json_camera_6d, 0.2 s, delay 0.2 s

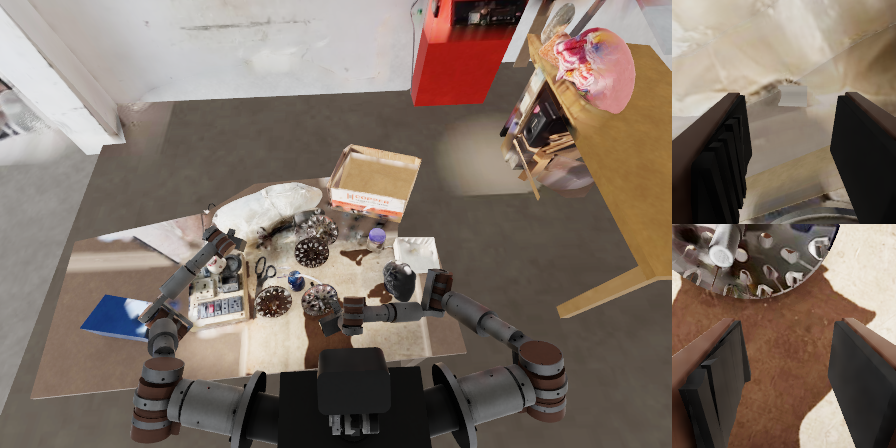R 5 321 1215, -14 11 98, 92 -36 18, 34. L -431 83 1418, -5 19 98, 96 27 -1, 32. Camera 1336, -2 -48 -88
{"right": {"position": [0.005, 0.321, 1.215], "rotation": [-0.374, -0.926, 0.050, 0.916, -0.360, 0.175], "gripper": 0.034}, "left": {"position": [-0.431, 0.083, 1.418], "rotation": [0.270, -0.943, 0.194, 0.962, 0.274, -0.006], "gripper": 0.032}}

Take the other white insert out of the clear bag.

{"right": {"position": [0.005, 0.321, 1.215], "rotation": [-0.374, -0.926, 0.050, 0.916, -0.360, 0.175], "gripper": 0.033}, "left": {"position": [-0.431, 0.088, 1.452], "rotation": [0.088, -0.954, 0.285, 0.996, 0.091, -0.004], "gripper": 0.033}}
